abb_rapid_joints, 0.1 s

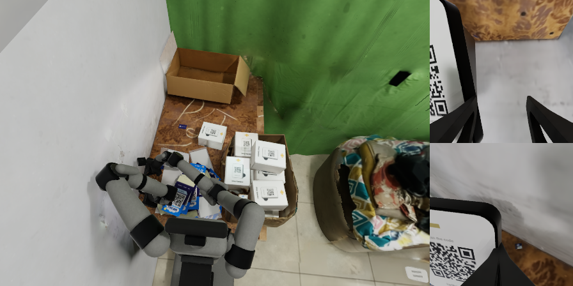R joints -22 -28 -49 -61 -24 25 -78, 328 351 139, -50 63 -59, 84 51 -17, 0. L joints -99 41 -131 -125 40 75 -14, 198 315 148, -1 63 -77, -100 2 3, 48. Camera -118 -45 1298, 51 2 -86, 8 -100 2
T_ROB_R: MoveAbsJ [-21.8,-28.1,-49.3,-61.1,-23.7,25.4,-77.9], vmax, fine, tool0;
T_ROB_R: g_MoveTo 0.0;
T_ROB_L: MoveAbsJ [-98.5,41.3,-130.8,-125.3,39.8,75.3,-14.5], vmax, fine, tool0;
T_ROB_L: g_MoveTo 48.3;

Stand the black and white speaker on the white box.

T_ROB_R: MoveAbsJ [-21.7,-27.8,-49.9,-61.6,-22.8,25.6,-79.6], vmax, fine, tool0;
T_ROB_L: MoveAbsJ [-99.0,41.1,-130.3,-124.7,39.2,75.4,-13.8], vmax, fine, tool0;
T_ROB_L: g_MoveTo 49.0;
